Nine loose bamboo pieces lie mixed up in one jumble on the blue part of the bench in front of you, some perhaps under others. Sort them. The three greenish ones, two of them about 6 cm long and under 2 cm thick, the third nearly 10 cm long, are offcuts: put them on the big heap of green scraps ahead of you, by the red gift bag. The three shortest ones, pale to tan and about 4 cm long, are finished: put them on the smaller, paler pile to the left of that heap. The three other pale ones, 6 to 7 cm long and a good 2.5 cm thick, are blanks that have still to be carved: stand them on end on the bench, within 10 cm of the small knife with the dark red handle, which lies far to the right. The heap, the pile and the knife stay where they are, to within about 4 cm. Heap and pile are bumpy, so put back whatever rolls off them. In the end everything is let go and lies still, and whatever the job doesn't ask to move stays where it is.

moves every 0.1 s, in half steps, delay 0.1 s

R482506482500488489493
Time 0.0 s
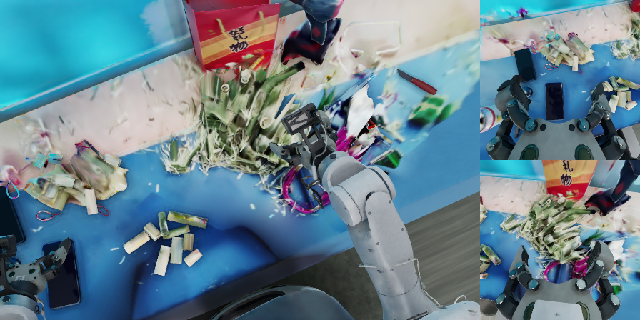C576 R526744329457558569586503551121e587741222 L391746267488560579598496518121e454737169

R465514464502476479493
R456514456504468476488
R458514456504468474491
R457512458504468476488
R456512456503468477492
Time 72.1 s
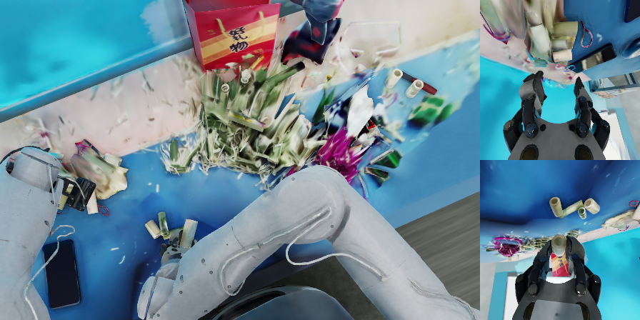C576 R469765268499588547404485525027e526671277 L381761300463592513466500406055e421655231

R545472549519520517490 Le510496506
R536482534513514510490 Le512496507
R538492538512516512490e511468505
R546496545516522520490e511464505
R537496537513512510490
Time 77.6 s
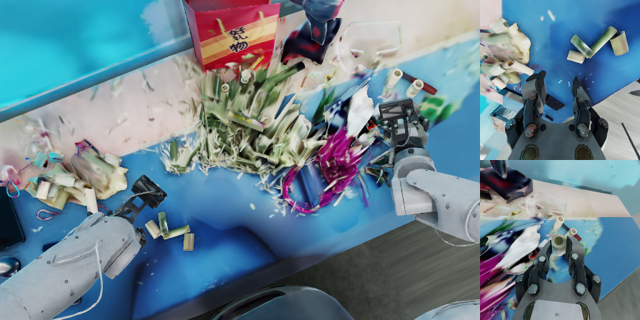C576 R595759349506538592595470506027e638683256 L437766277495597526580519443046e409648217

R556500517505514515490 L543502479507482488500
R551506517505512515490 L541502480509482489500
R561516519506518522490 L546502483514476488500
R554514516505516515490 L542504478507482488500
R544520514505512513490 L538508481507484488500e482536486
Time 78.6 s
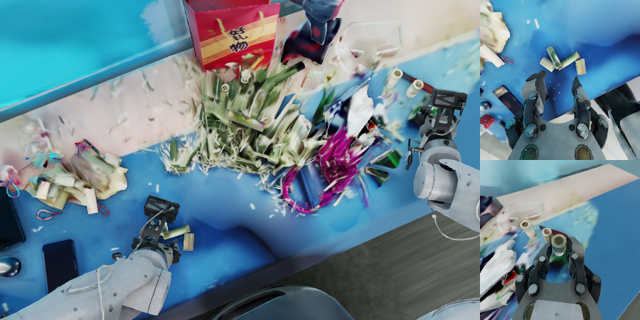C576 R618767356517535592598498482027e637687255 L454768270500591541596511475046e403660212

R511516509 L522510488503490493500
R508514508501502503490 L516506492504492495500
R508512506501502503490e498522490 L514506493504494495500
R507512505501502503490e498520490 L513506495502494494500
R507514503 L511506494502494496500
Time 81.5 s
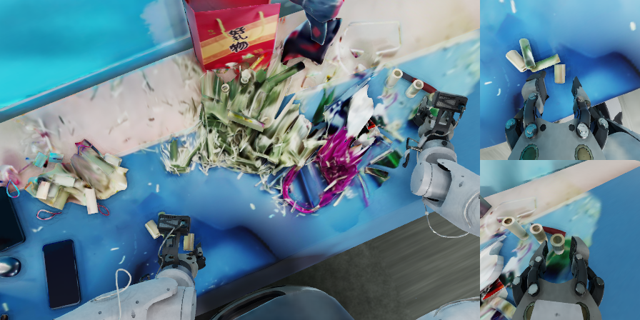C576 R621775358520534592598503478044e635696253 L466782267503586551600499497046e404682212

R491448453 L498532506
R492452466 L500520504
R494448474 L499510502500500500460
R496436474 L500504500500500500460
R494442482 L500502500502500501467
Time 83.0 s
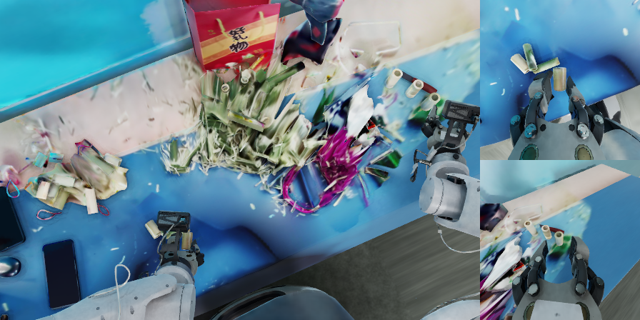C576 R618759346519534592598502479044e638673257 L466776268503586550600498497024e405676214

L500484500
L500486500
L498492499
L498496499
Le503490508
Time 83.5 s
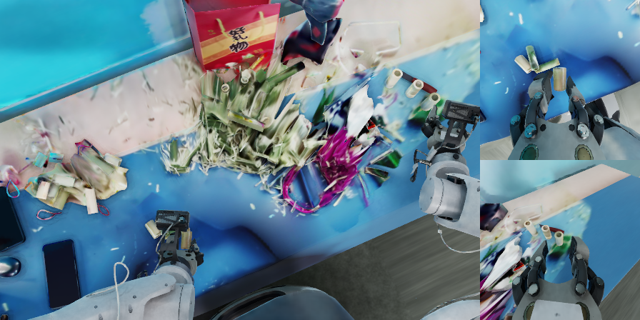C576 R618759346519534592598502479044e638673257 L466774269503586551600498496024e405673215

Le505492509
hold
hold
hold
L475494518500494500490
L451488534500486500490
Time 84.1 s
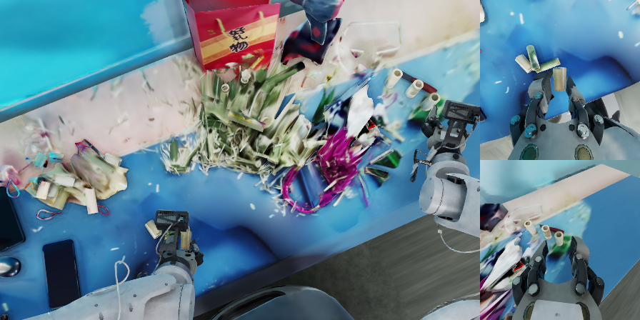C576 R618759346519534592598502479044e638673257 L466773269503586550600498497024e405671215

L438484544501484503490
L441486543500484500490
L438488545500484500490
L437490543501484503490
L439492542501484503490
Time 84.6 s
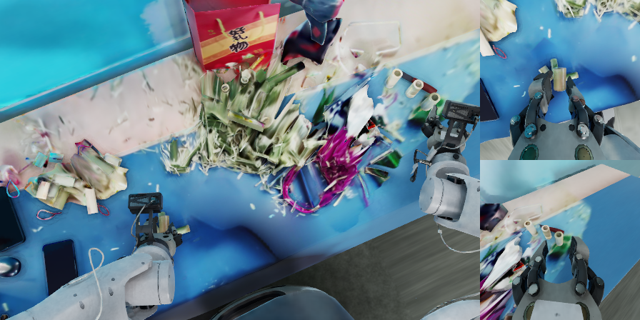C576 R618759346519534592598502479044e638673257 L450771279495587550599499511024e403667213

L438496544500484500490e501486503
L438496544500484500490e503486503
L437498541501484503490
L439502542502484501490
L442504541502484501490
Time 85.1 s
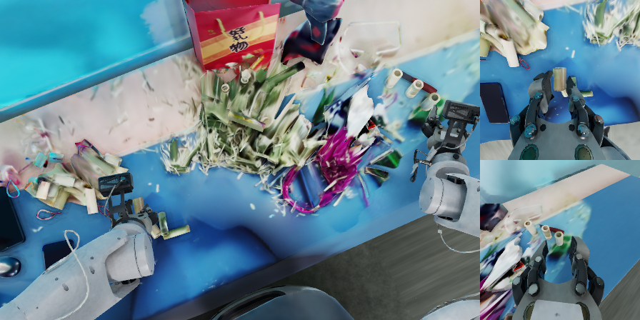C576 R618759346519534592598502479044e638673257 L437770288489587549597499524024e403666213

L443510539500484500490
L443516539500484500490
L446516536502486501490
L455520529500488500490
L464524524500490500490
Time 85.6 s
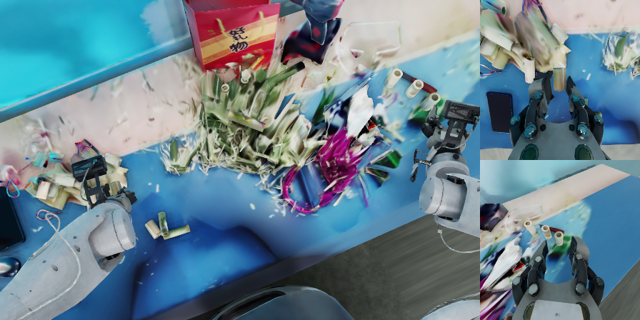C576 R618759346519534592598502479044e638673257 L422774298483586548593498537024e405669215

L470522520500492500490
L477518514500494500490
L485510509
L491512505
L495516502
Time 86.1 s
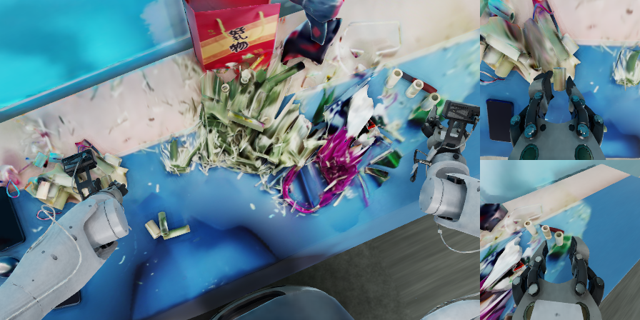C576 R618759346519534592598502479044e638673257 L417777302481586547591498540024e407672217

L495516502499498502490
L495514502
L495514502
L495514502
L495514502500498500490
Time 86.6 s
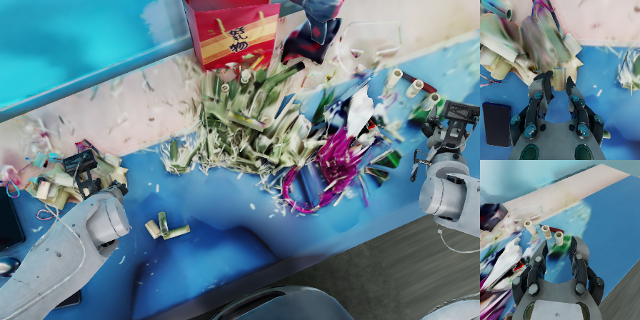C576 R618759346519534592598502479044e638673257 L416781302480586547591499541024e408674218

L496508500
hold
hold
hold
R471494507508490506500 L499500502500498500514
R441488517516480509500 L499500502500498500514
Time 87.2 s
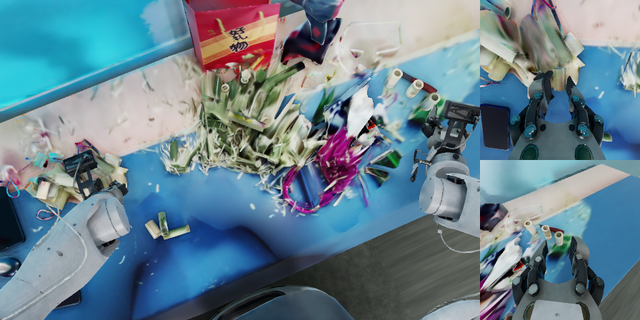C576 R616758347516532593598504482044e638674256 L416782303479586547591499542024e408675218

R449492513514484508500 L500500500500500500511
R449492513513484510500 L500488496
R437488517517480511500 L500476494
R447492513514484508500 L500474496
R446492505512484507500 L501458492
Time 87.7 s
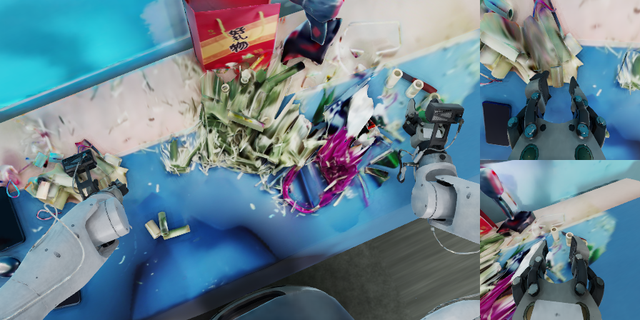C576 R603755350499520598599512499044e638681254 L416779302479586547591499542036e407673217

R435488505513480510500 L503438488
R436490503513482510500 L501430492
R437492500512482507500 L488452486
R432492497512480507500 L474474478
R434490498512480507500 L468486474
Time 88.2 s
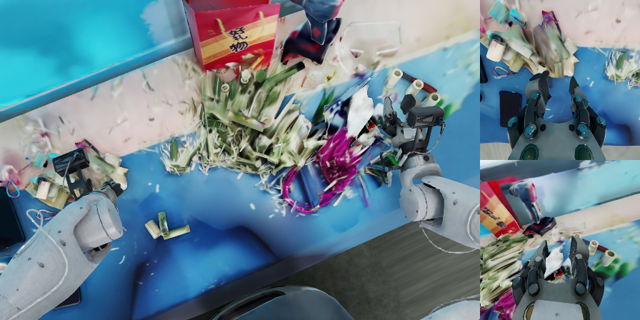C576 R585751350478506597596517521044e637691252 L415766298480586547591499542036e403664212

R432490497512480507500 L470486474
R430490497512480507500 L469484476
R432492497510480506500 L467484475
R431490493511480505500 L480490485
R429488488511480505500 L494496493
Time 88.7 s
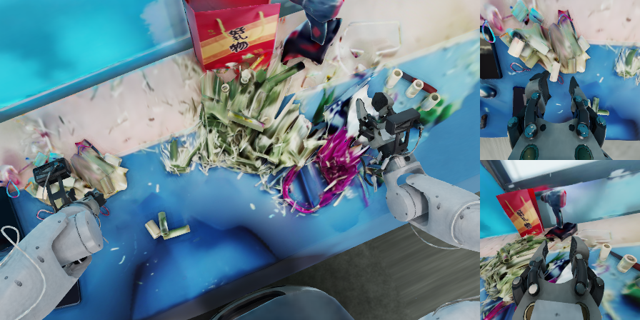C576 R567748349460494591589518541044e634699251 L408763293479586547591499542036e399661206

R429490483511478505500
R456494490507488503500e488528493
R459494489506488502500e488526493
R442492482509482504500
R433490479511480505500
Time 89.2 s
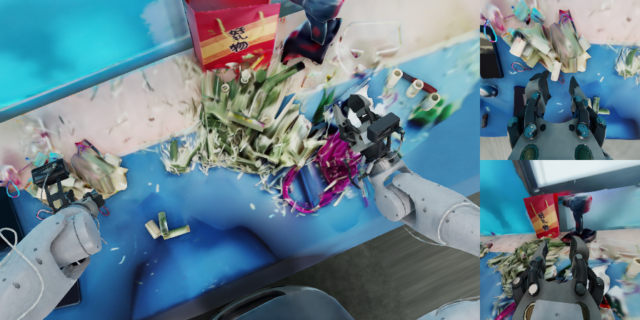C576 R553746345445485582581516557044e631705251 L408763293480586547591499542036e399661205

R453492487507488503500
R453492487506488502496
R439490481508482501500
R429488477510478502500
R453492487508486501500
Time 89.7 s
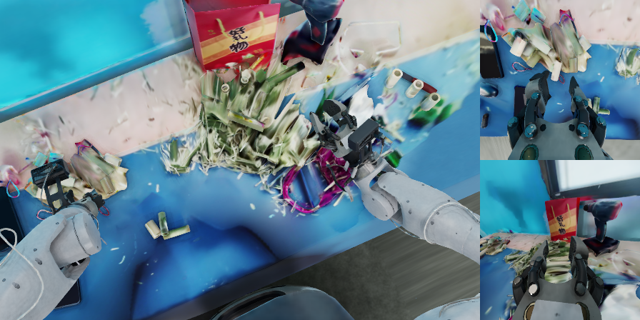C576 R538743339433478571570512570042e627710252 L408763293479586547591499542036e399661205

R455494483508486501500
R442492473510480502500
R432490470510478502500
R458492482506488500500
R459494479506488500500
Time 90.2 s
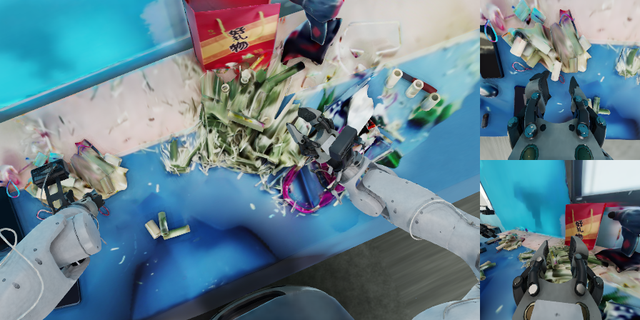C576 R526741334424472559560507580042e622715255 L408763293479586547591499542036e399661205

R445494466511480500500
R434492460513476501500
R461494479506488500500e483518499
R462494478506488500500e484518498
R447494465510482498500
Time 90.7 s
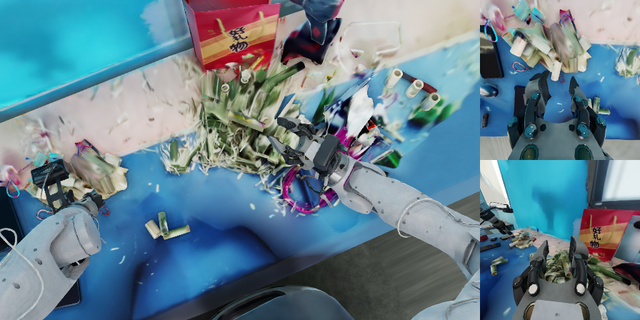C576 R515740326416469544547500588041e618718256 L408763293479586547591499542036e399661205

R436492460512478498500
R460494477506486500500
R462494478507486499500
R447494465512480496500
R439492459513478499500
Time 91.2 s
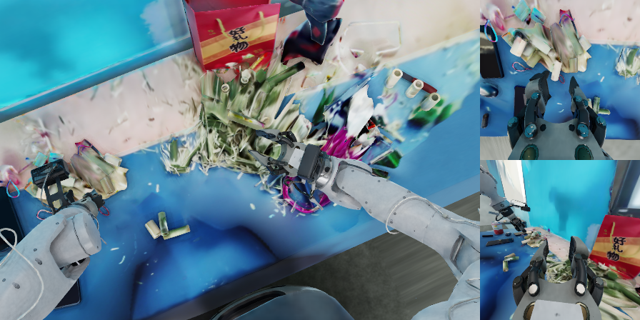C576 R502739317409468526531490595041e613720259 L408763293479586547591499542036e399661205

R440494456513478499500
R442498452515476495500
R452500458512480496500 Le504490506
R455500457512480496495e470512509 Le504490506
R450506449515476495495
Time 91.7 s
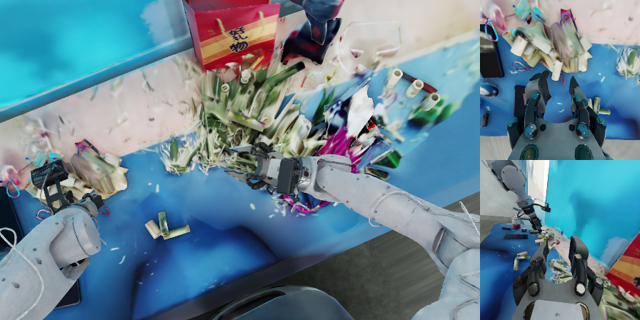C576 R491739307405469506513479597041e606722262 L408763292479586547591499542036e399660205

R458502461512480496500
R457502458513480495500 L503500503
R454504450516478494500
R458502456513480495500
R459504457516480494500
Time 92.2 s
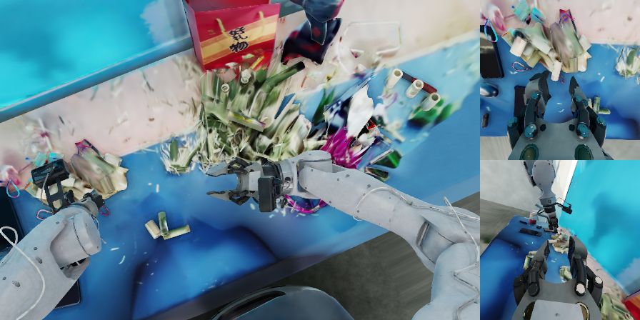C576 R479741294405475482491466594037e598723266 L408763293479586547591499542036e400660206

R454508448518476492500
R462502460513482495500
R465508464516480494500
R465522455522474488500
R464522452525474487500
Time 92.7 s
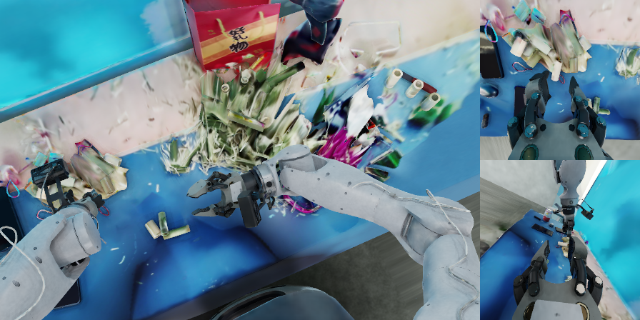C576 R471745283409488460470454583037e590722271 L408763293479586547591499542036e400660206

R466522456524474488500
R468526456525474487500
R466524458528474486500
R467524460528476486500
R471522466525480487500
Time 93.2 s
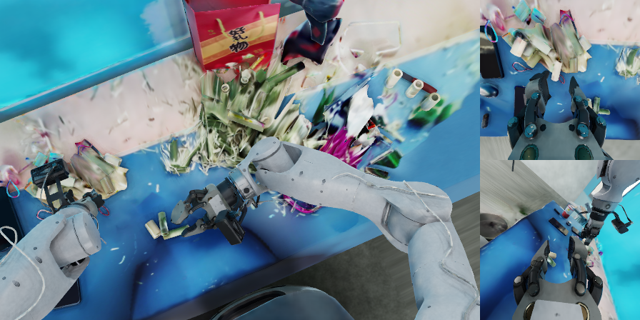C576 R464752272421511440446442561037e580718277 L408763293479586547591499542036e400660206

R481514477516486492500
R484512487519486491500
R485518489527482487500
R485506494518488492500
R487504499519488491500
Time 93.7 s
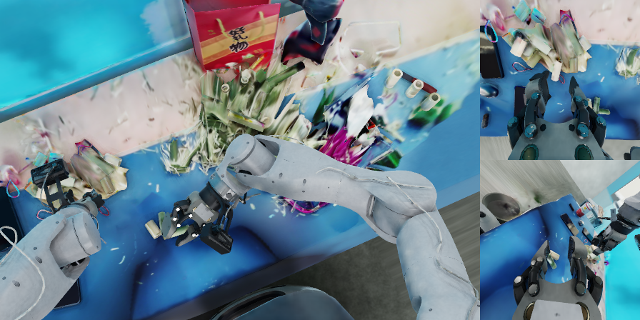C576 R460755268430527434434438544037e573714281 L408763293479586547591499542036e400660206

R490514504528484486500
R485508505530484486500
R488508504527486487500
R490508502521490491500
R490506504521490491500
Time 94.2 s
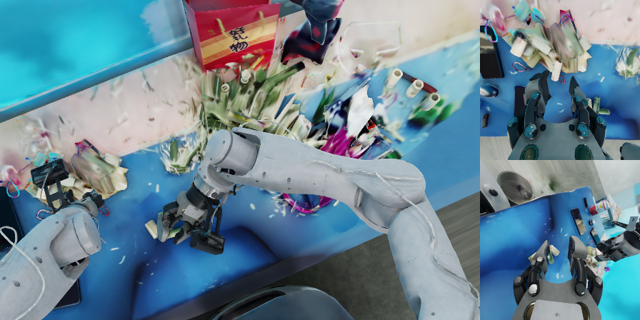C576 R458758268442549434424440522037e566707285 L408763293479586547591499542036e400660206

R491510505524490488500
R490506504524490490500
R493502501512494496500 Le502492505
R496500500 Le502492505
hold
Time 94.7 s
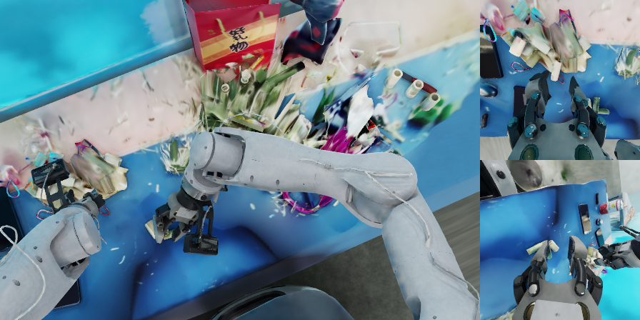C576 R457760269450562439419443508037e561703287 L408763293480586547591499542036e400659206

hold
R494510510516496494500
R492518520530490486500
R488518528534488486500
R487524536536488487500
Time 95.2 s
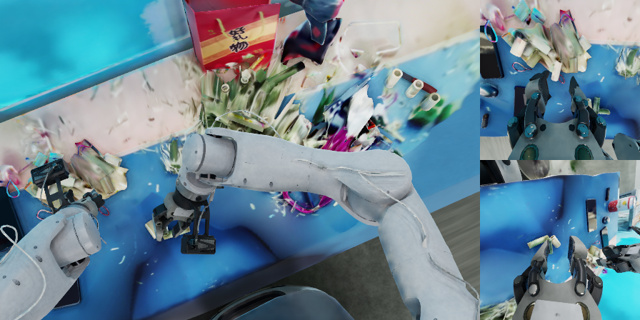C576 R456763272458574448414448495037e557699287 L408763293479586547591499542036e400659207

R491526537533492488500
R491520531528494490500e464464502
R494516526521494491500e470466500
R495508517513496495500
R495506513512498496500
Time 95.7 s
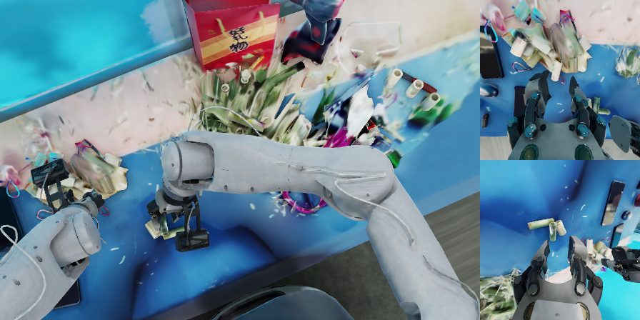C576 R455768279467587463411458480037e549692288 L408763293479586547591499542036e400659207

R496508514512498496500
R496508514510498496500
R496508514510498496500
R497506512510498496500e483478499
R497506512510498498500e483476499
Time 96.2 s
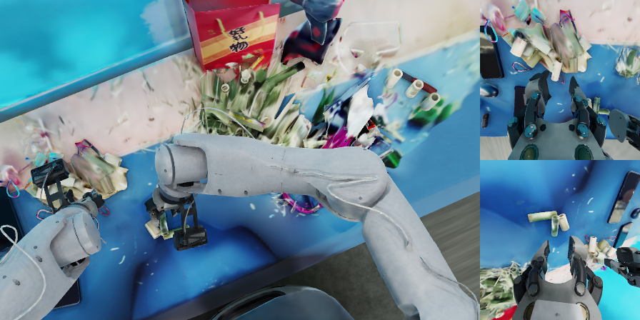C576 R454771282471591470410463476037e546690287 L408763293479586547591499542036e400659207

R498506514512496496500
R499504508507498499500
hold
hold
hold
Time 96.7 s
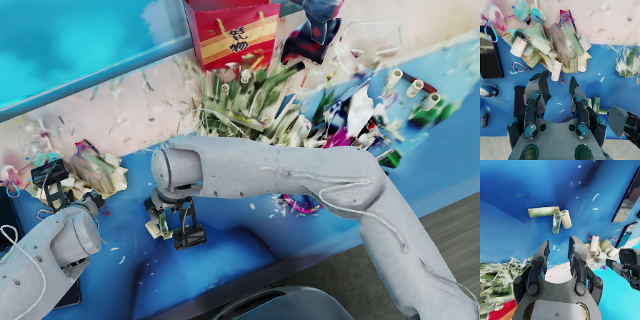C576 R454772284472593475410466473037e544688287 L408763293479586547591499542036e400659207

R499510497500512496494
R499520497501522492494
R496530490500520494500
R494534484500518496500
R493544486499510497500e480512485
R493550486e473506482
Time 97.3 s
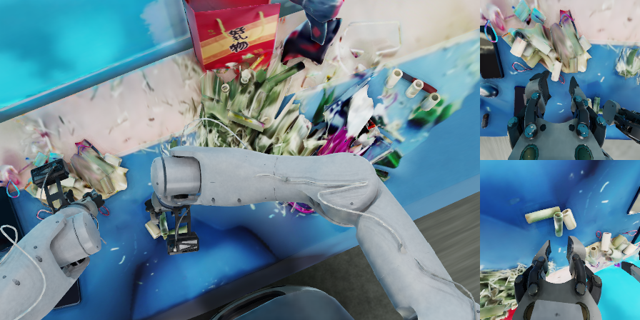C576 R452779282472594479406470488032e543693284 L408763293479586547591499542036e400659207

R498540499
R497526497
R496520494
R498518495
R496510494498500499489
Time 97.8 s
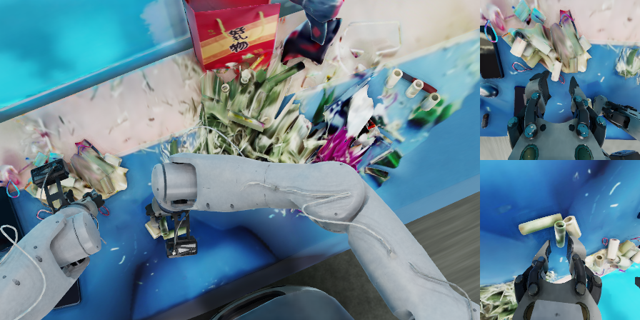C576 R452786283473594481405470487032e539695282 L408763293479586547591499542036e400659207

R493502495498500499489e483486495
R493498495500500500472e486484496
R498498506503500499478
R500500500501500498484
R499500497500500500484
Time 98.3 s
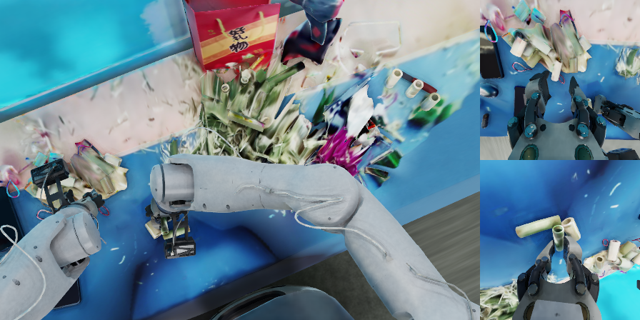C576 R451787282474594480405471488017e537693281 L408763293479586547591499542036e400659207

R499498497500500500484
R499476497
R500456500
R497430503
R498418504
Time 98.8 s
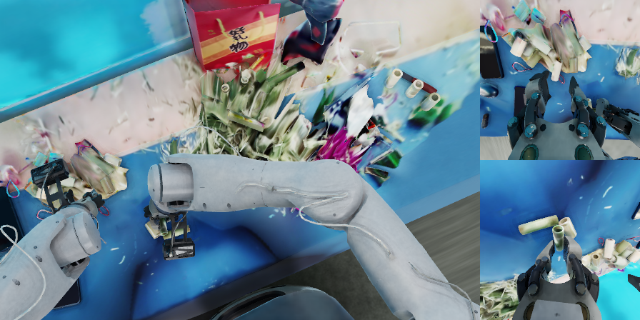C576 R451779281474595480405472488017e538690283 L408763293479586547591499542036e400659207

R498446506e506458516
R498480506e498474506
R504500506
hold
hold
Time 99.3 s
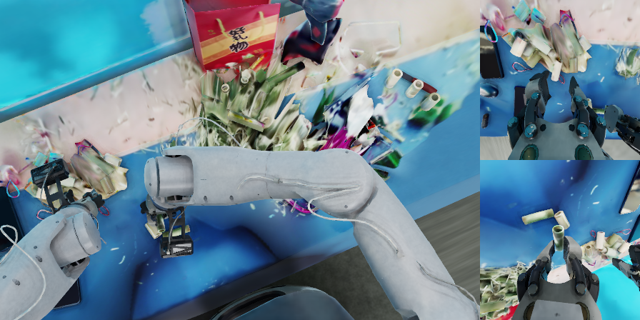C576 R451773282474594480405471488017e541684286 L408763293479586547591499542036e400659207

hold
R518490520507504503490
R534480542515508506490
R548474557516510509490
R535480541510508506490e545466523
R537486541508508506490e540460519
R544486555516508504490
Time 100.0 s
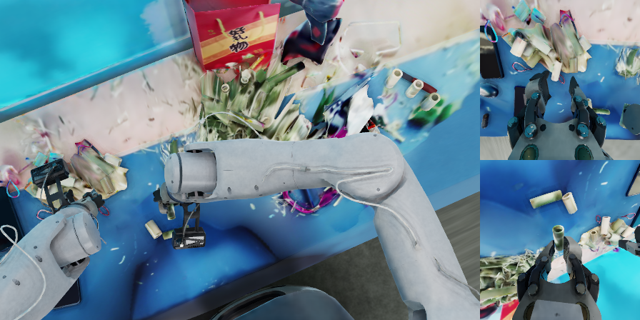C576 R459768291467594493406466490017e553680292 L408763293479586547591499542036e400659207

R554486564517512507490
R537490541508508506490
R538494540507508503490e531474509
R542496550511508505490e534470508
R554498564514510504490
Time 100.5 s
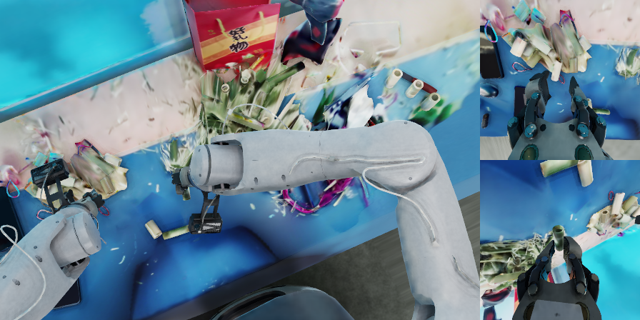C576 R469766303462592506408462493017e563675295 L408763293479586547591499542036e400659207

R540500545508508501490
R539500542506506500490
R542500550508508501490
R553500561508510501490
R539500542506506502490e523484501
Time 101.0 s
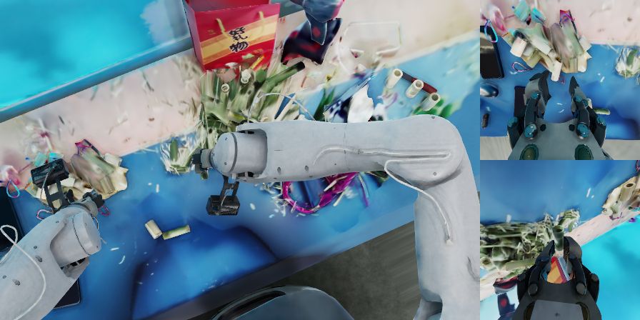C576 R478766315461591515408461496017e571673296 L408763293479586547591499542036e400659207

R539500542503506499490e519482501
R546500552504506495490
R552498563506510496490
R538500544503508499490
R538500544501506498490 L524506488499496497500
